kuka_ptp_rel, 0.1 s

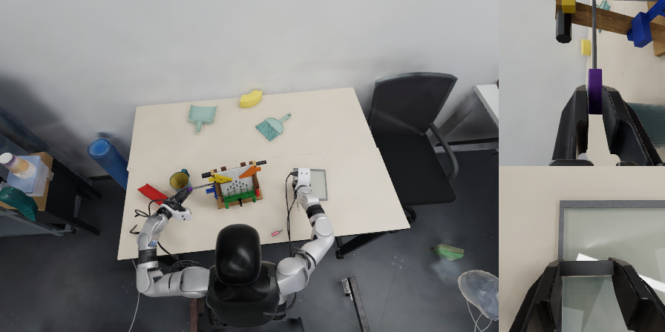R joints -67 -55 64 36 97 23 -18, 427 -250 15, 70 -7 -71, -11 -99 0, 40. L joints -10 61 15 2 12 -35 -28, 331 214 171, 82 -54 -18, -25 -6 -97, 12. Camera -85 -32 1110, 48 0 -88, -3 -100 -2

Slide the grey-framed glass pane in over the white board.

R: GRIP(0.0)
L: PTP_REL {A1 -0.12, A2 -0.08, A3 -0.21, A4 -0.60, A5 0.09, A6 0.66, A7 -0.02}
L: GRIP(0.0)
